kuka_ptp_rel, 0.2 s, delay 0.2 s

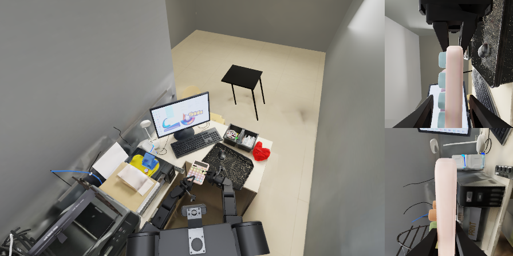R joints -8 -1 -7 -89 -90 -7 61, 460 -85 191, 57 82 3, 0 4 -100, 15. L joints 9 -15 -34 96 -74 -5 17, 421 -13 196, 64 -77 0, 1 1 -100, 42. Camera -113 0 1316, 66 -3 -75, -8 -100 -3

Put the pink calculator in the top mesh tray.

R: PTP_REL {A1 1.21, A2 -1.73, A3 -5.32, A4 -4.13, A5 -1.96, A6 -10.36, A7 -6.34}
R: GRIP(0.0)
L: PTP_REL {A1 -2.39, A2 0.46, A3 0.65, A4 2.11, A5 -1.51, A6 -0.30, A7 -3.31}
L: GRIP(43.9)
